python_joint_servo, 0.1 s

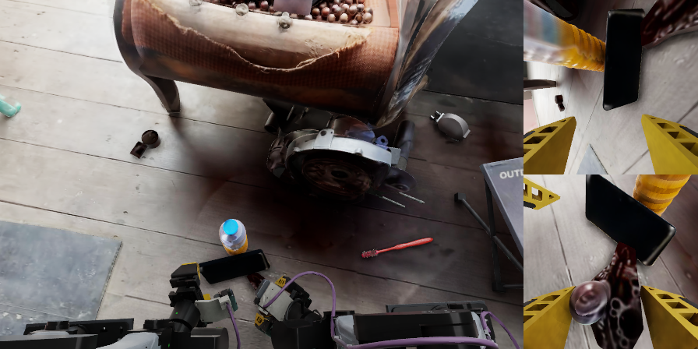R joints 91 126 32 39 23 29, 60 -23 46, 38 53 -76, 82 -58 0, 75. L joints -92 107 24 6 -42 -5, 105 137 94, 67 -18 -72, -74 -22 -63, 80. Camera 68 16 867, 36 -4 -93, -5 -100 2
right.servo_j([1.584, 2.204, 0.555, 0.689, 0.393, 0.502])
right.gripper.move(0.075)
left.servo_j([-1.600, 1.872, 0.421, 0.103, -0.738, -0.093])
left.gripper.move(0.080)

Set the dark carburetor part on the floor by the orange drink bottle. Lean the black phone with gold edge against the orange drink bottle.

right.servo_j([1.584, 2.204, 0.554, 0.690, 0.392, 0.502])
right.gripper.move(0.071)
left.servo_j([-1.512, 1.680, 0.332, 0.201, -0.441, -0.012])
left.gripper.move(0.079)
